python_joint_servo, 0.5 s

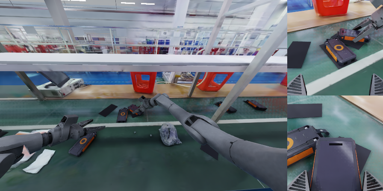R joints -8 -10 -41 -63 7 -42 36, 681 89 26, 38 58 -72, 84 -55 0, 99. L joints 92 26 -43 -135 -22 43 -49, 417 346 138, 73 -40 -56, -46 -89 3, 119. Base. Camera 49 24 639, 83 -1 -56, -1 -100 2
right.servo_j([-0.141, -0.167, -0.723, -1.106, 0.121, -0.736, 0.635])
right.gripper.move(0.099)
left.servo_j([1.606, 0.451, -0.759, -2.352, -0.382, 0.752, -0.849])
left.gripper.move(0.119)
base.move(0.000, 0.000, 0.000)

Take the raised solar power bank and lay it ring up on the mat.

right.servo_j([-0.179, -0.260, -0.534, -1.294, 0.270, -0.861, 0.754])
right.gripper.move(0.057)
left.servo_j([1.334, 0.376, -0.640, -2.182, -0.616, 0.908, -0.875])
left.gripper.move(0.120)
